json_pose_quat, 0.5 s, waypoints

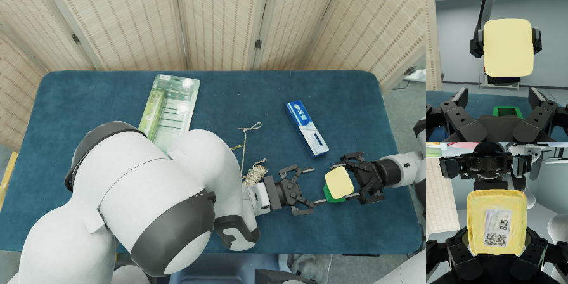R 332 -323 206, -29 95 16, -95 -30 4, 72. L 339 -292 123, 29 -95 14, -96 -29 0, 85. Camera 149 -3 870, 38 4 -93, 8 -100 -1
{"right": {"position": [0.332, -0.323, 0.206], "rotation": [0.441, -0.513, 0.397, 0.620], "gripper": 0.072}, "left": {"position": [0.339, -0.292, 0.123], "rotation": [0.450, 0.528, -0.391, 0.604], "gripper": 0.085}}

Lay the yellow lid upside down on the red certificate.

{"right": {"position": [0.339, -0.330, 0.207], "rotation": [0.466, -0.507, 0.384, 0.616], "gripper": 0.032}, "left": {"position": [0.326, -0.277, 0.146], "rotation": [0.467, 0.503, -0.382, 0.619]}}
